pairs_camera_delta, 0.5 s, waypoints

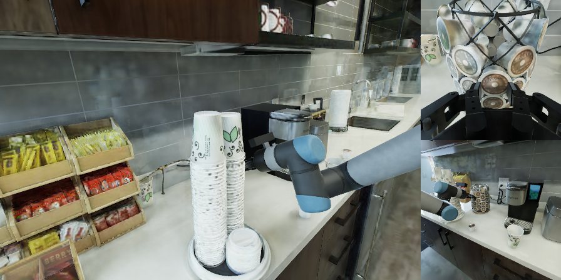R 109 97 767, -52 26 81, 78 -24 58, 36. Camera 516, -6 -95 -31

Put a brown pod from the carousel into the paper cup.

position x=+75 y=+17 z=-97 rotation rx=-11.3 ry=+3.5 rz=-8.3 grip=-10
